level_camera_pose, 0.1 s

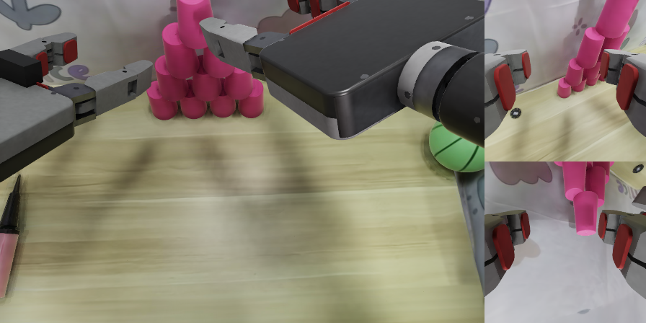R 25 358 313, -41 59 70, -87 0 -50, 105. L -185 435 292, 32 61 72, 92 0 -40, 106. Camera 707, 3 95 30, 100 -3 0
R506590328459559570413500450105 L454609323532561572592500460106

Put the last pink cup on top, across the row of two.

R518589325461561569413499451106 L453609323531561572592500460106
